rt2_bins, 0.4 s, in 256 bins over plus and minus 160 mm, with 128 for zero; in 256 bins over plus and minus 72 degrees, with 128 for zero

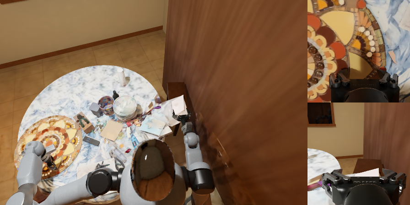R 548 -226 166, 96 12 -24, 12 -99 0, 102. L 175 705 36, -5 7 -100, -83 -56 0, 80. Camera -99 4 1314, 52 -2 -85, -3 -100 1

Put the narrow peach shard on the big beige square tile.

0 128 128 128 128 128 128 0 97 88 137 111 115 168 182
